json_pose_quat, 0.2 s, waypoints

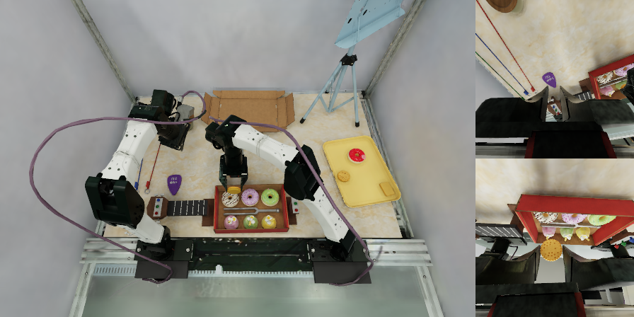R 199 54 125, -24 2 -97, 2 -100 -3, 47. L 330 255 189, 34 -15 -93, -42 -91 0, 24. Camera -162 0 960, 50 4 -87, 1 -100 -4
{"right": {"position": [0.199, 0.054, 0.125], "rotation": [0.013, -0.992, -0.014, 0.122], "gripper": 0.047}, "left": {"position": [0.330, 0.255, 0.189], "rotation": [0.040, 0.960, -0.209, 0.184], "gripper": 0.024}}

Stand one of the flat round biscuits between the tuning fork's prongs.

{"right": {"position": [0.177, 0.072, 0.108], "rotation": [0.008, -0.989, -0.010, 0.145], "gripper": 0.036}, "left": {"position": [0.330, 0.256, 0.189]}}
